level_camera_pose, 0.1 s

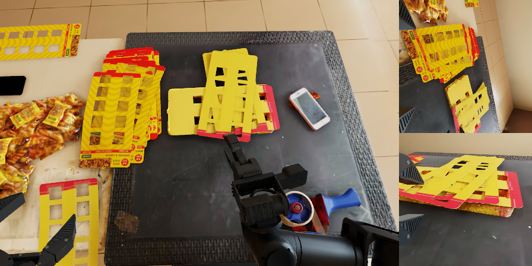R 88 699 260, -21 56 80, 14 83 -54, 47. L -277 507 69, 28 58 77, 94 1 -35, 108. Camera 749, 0 92 39, 100 0 0
R522675315479556580514583446047 L431627267528558577594501465108

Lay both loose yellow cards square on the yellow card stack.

R521678319478551583513586450047
